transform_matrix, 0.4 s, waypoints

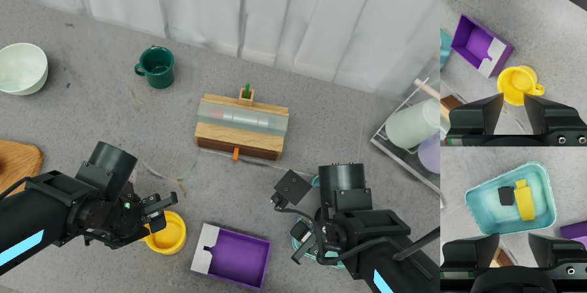R 398 -141 105, 32 3 -95, -84 48 -27, 45. L 302 142 113, 9 -34 -94, -50 79 -34, 31. Camera 210 0 780, 38 9 -92, 24 -97 0
right matrix: -0.442 -0.838 0.319 0.398 -0.878 0.477 0.035 -0.141 -0.181 -0.265 -0.947 0.105; gripper: 0.045
left matrix: -0.859 -0.503 0.091 0.302 -0.501 0.795 -0.342 0.142 0.100 -0.339 -0.935 0.113; gripper: 0.031

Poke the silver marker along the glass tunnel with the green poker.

right matrix: -0.521 -0.577 0.629 0.458 -0.644 0.749 0.153 -0.080 -0.560 -0.326 -0.762 0.120; gripper: 0.036
left matrix: -0.859 -0.504 0.089 0.302 -0.502 0.795 -0.341 0.142 0.101 -0.337 -0.936 0.113; gripper: 0.032
